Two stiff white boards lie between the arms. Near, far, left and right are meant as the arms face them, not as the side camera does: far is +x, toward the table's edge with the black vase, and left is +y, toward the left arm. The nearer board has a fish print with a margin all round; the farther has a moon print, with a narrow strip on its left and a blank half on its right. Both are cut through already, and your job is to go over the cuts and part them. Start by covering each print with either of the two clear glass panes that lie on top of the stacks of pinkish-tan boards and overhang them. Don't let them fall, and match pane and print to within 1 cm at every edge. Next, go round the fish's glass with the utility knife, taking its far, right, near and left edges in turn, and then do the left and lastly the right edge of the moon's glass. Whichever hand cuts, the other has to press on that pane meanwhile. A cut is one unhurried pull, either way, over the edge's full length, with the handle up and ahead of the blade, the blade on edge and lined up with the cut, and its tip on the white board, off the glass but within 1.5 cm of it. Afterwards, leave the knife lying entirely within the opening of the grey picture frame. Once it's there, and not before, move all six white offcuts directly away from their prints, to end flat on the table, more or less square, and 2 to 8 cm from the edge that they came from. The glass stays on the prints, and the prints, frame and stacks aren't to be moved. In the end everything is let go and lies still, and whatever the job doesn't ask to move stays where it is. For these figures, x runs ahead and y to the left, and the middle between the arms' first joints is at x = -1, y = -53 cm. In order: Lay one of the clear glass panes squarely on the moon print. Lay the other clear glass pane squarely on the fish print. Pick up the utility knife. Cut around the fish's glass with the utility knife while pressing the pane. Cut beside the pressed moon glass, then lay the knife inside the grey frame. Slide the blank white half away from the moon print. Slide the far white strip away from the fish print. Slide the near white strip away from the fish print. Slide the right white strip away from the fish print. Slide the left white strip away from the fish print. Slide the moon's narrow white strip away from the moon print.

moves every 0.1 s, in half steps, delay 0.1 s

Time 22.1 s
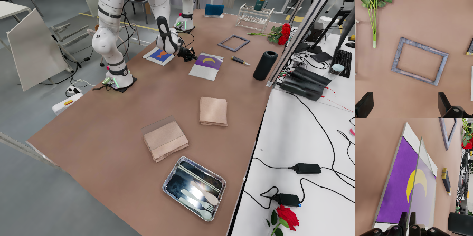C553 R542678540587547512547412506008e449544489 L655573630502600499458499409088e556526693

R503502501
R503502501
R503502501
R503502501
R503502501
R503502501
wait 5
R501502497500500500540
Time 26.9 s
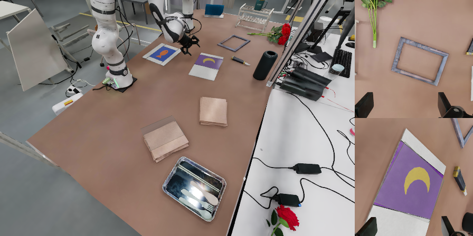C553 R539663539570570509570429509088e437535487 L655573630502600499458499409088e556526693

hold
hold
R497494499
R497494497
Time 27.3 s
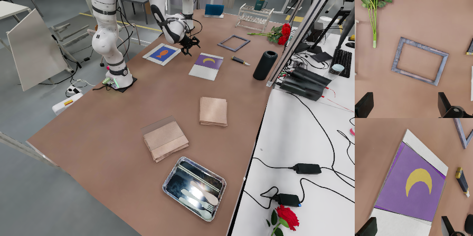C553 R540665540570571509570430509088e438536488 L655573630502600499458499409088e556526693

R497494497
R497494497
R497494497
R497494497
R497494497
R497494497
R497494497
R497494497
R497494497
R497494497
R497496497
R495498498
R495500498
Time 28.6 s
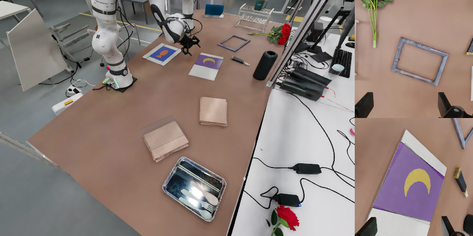C553 R540664540570571509570429509088e438535488 L655573630502600499458499409088e556526693

R497502497
hold
hold
hold
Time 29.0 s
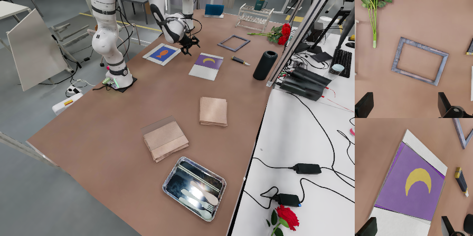C553 R539664540570571509570429509088e437535488 L655573630502600499458499409088e556526693

hold
R510502493499506498494 L489516490500506500495
R521502489499512498494 L477530482500512500495
R543506474497528497481 L449568459500528500484
R561510465491538495486 L423600440500542500488
R570518461488544499473 L398622431503552501477
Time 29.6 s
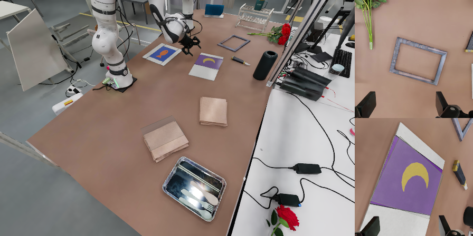C553 R542663536571570502570429503075e438535488 L653579626501600499451499413077e555526693

R575526463488546503485 L381630432503556501487
R579536466488544512473 L374630437502556499476
R582548464490544517486 L377628443500556500487
R582556464493542525473 L376626447500556500476
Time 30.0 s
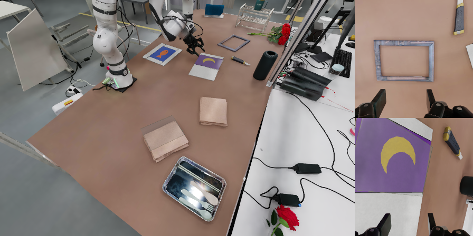C553 R550662528569570480569429490048e440537490 L638599613499600501428500430054e550525692

R581562465496540530485 L377626449500556500487
R578564468500536535473 L379624448500556500476
R575564472503534538485 L380624450500556500487
R571566473509530542476 L381622452501558497476
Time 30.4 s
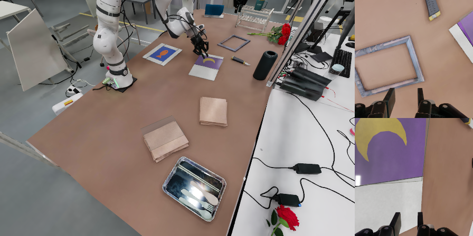C553 R558665521552577464575438476021e447542490 L620619602498600502411499454029e546524690

R569566474513526545489 L384624450501558497488
R567568479520520546486 L389628450503558497481
R564568483527518547495 L392632449503558497492
R562568488533512547500 L394636446504560498489
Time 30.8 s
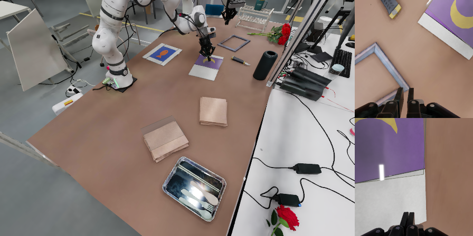C553 R564669515530587461582456463002e456551488 L602637594499600502402500481007e545525687

R561568491540510546500 L393636444504560498500
R561566495545504544500 L391638445504560498500
R560566498551500541500 L391638445504560498500
R554566503544498531500 L389638446504560500500
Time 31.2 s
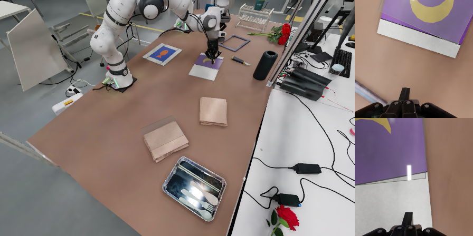C553 R570673512509597475587480455000e464561482 L584657585501600505401501511000e550529679

R546566506536500523500 L388636449503560501500
R533568512526502515500 L407622453503552501500
R522566516518502512500 L427608458501542502500
R516560517512502508500 L461584467500526500500
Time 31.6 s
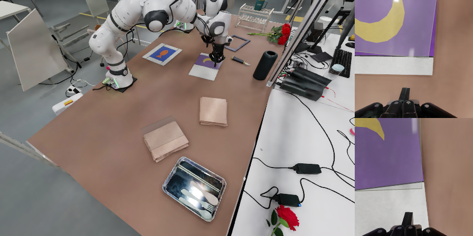C553 R575679511500599489589495454000e470571477 L566677579502600506408500539000e555536668

R512554512510502507500 L490564472499514498500
R512546508509502505500 L506544480499506498500
R511540506509502505500 L510530483
R512534503507502506500 L510516487
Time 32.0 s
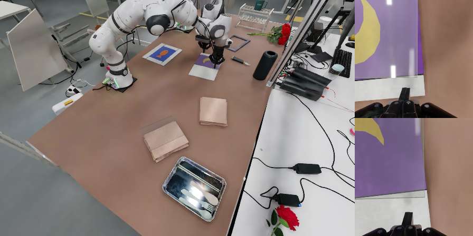C553 R576683513498600491589497454000e472574477 L562686577501600507411498546000e558542661

R512532503506500504500 L508508488
R512530501506500504500 L507506490
R510530502506500504500 L505504491
R511530500506502504500 L505506491
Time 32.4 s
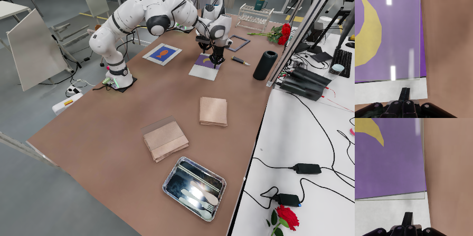C553 R576683513498600491589497454000e472575478 L563687576501600507411498546000e559543660

R510528498506502504500 L506506493
R510524498506502504500 L504506494
R508514499 L502504495
R504504500 L500504496
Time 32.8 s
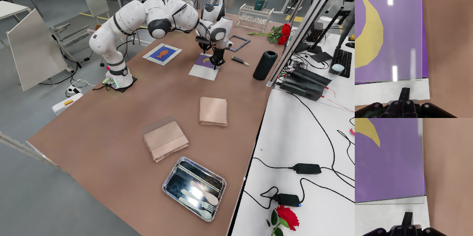C553 R577687513496600493589500454000e473579478 L563688575503600506412499547000e559543660

R502496499 L499502498
R497492499
R496492500
R493494499
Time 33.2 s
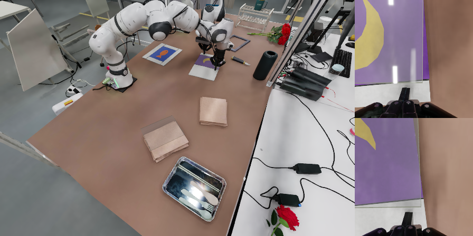C553 R578688513496600495588501453000e474581477 L563688575503600506412499547000e559544660

R495496498
R494496496
R494496496
R494496496
R494496496
R494496496
R494496496
R494498496
R495500498
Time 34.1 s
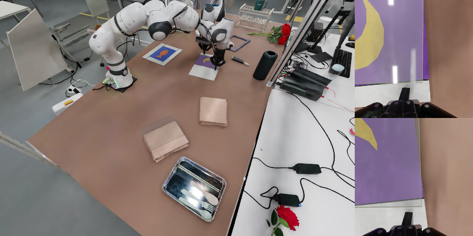C553 R578687513496600495588501453000e474581477 L563688575503600506411500547000e559544660

R497500497
hold
hold
hold
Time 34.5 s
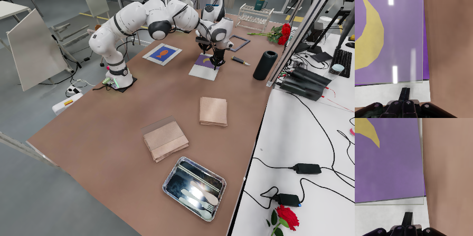C553 R577687513496600494589501454000e474580477 L563688575503600506411500547000e559544660

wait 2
R503502503
R503500503
R503502503
R503506503 L501504502
R503514503 L501510502
R503522503 L499518503
R502526504 L499524503
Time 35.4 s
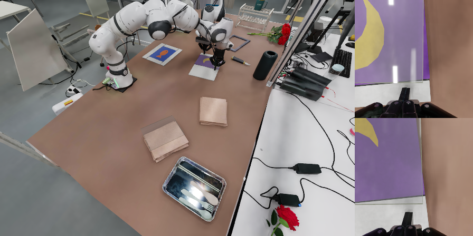C553 R577687513496600494589501454000e474580477 L563688575503600506412500547000e559544659

R504530505 L497530503
R505530507 L495530502
R508530508 L495530502
R508526509 L495528502
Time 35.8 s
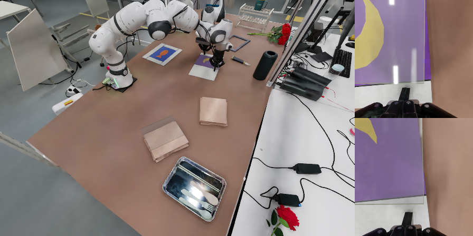C553 R576689512496600494589501454000e474580477 L564690575503600506411500547000e559544659

R508526509 L495524502
R508528509 L494520501
R508530509 L494518501
R500500500 L500500500
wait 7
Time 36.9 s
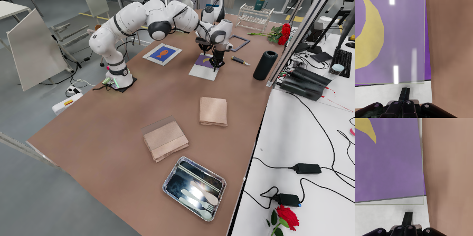C553 R576689512496600494589501454000e474580476 L564690575504600506411500547000e559544659

hold
hold
hold
hold
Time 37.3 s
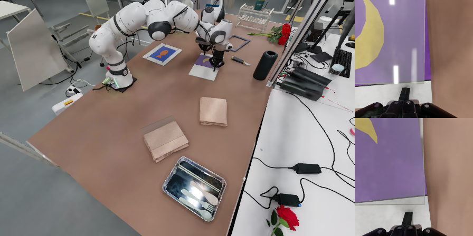C553 R576689512496600495588501453000e474580476 L564690575504600506411500547000e559544659

hold
hold
hold
hold
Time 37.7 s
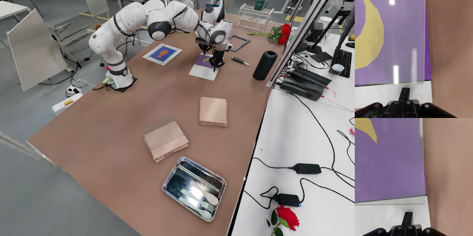C553 R576689512496600494589501453000e474580476 L564690575504600506411500547000e559544659

hold
R502504499
R502504499 L499500498
R503506501
R502506504 L498500496
R502506505 L498500496
R504506509 L498500495
R505506511 L498500495
R506506513 L497500493
R508506514 L497500493
R508508514 L494502492
R509508516 L494502492
R511508515 L494502492
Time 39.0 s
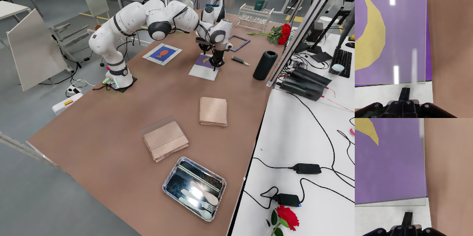C553 R576689513496600494589501454000e474580476 L564689575504600506411501546000e559544659

R514508516 L494502492
R514508516 L494504492
R515508513 L493504494
R516508512 L493504494
